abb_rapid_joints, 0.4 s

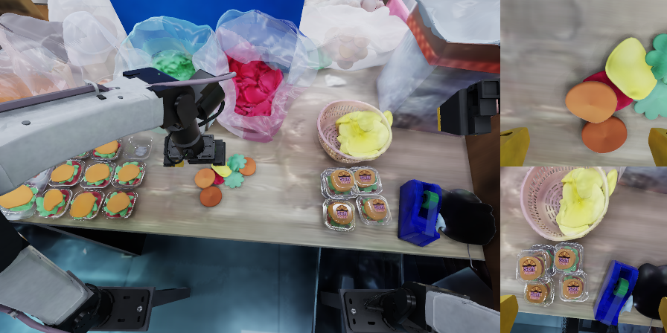R joints -12 77 97 -84 -5 -12, 274 -351 310, 44 0 -90, 3 -100 1, 94. L joints -32 109 83 -61 -3 -34, 315 123 89, 9 1 -100, 4 -100 -1, 81. Camera 53 -3 569, 46 0 -89, 1 -100 1
T_ROB_R: MoveAbsJ [-11.8,77.1,97.0,-84.2,-5.0,-12.1], vmax, fine, tool0;
T_ROB_R: g_MoveTo 94.0;
T_ROB_L: MoveAbsJ [-32.3,108.6,83.4,-61.4,-2.9,-34.1], vmax, fine, tool0;
T_ROB_L: g_MoveTo 80.8;

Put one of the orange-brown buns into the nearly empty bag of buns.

T_ROB_L: MoveAbsJ [-36.8,106.1,77.0,-60.1,-0.8,-41.0], vmax, fine, tool0;
T_ROB_L: g_MoveTo 81.4;
